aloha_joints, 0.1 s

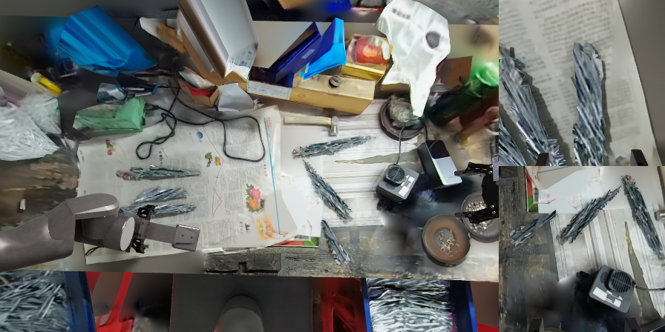R joints 1 98 -19 -90 37 -7 74, 323 -411 259, 1 49 -87, 99 -10 -4, 70. L joints -77 56 126 -117 -18 47 -30, 250 225 45, 0 -1 -100, -99 16 0, 70. Camera 219 -18 932, 21 1 -98, 3 -100 0
[-1.343, 0.976, 2.201, -2.048, -0.309, 0.823, -0.523, 1.00, 0.014, 1.709, -0.328, -1.562, 0.648, -0.125, 1.300, 1.00]

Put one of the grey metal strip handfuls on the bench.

[-1.292, 0.946, 2.193, -1.998, -0.322, 0.817, -0.485, 0.58, 0.014, 1.709, -0.328, -1.562, 0.648, -0.125, 1.300, 1.00]
